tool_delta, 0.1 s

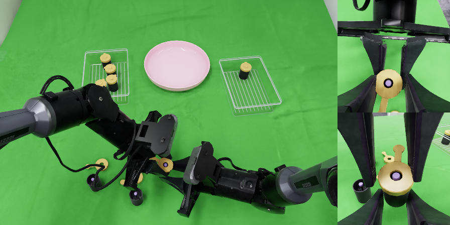R -5 602 265, -86 37 35, 35 -6 93, 27. L -7 562 263, 57 82 -9, -27 8 -96, 32. Camera 688, 0 82 57, 100 0 0

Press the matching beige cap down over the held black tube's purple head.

R499499499500500500486 L502499496502501500515
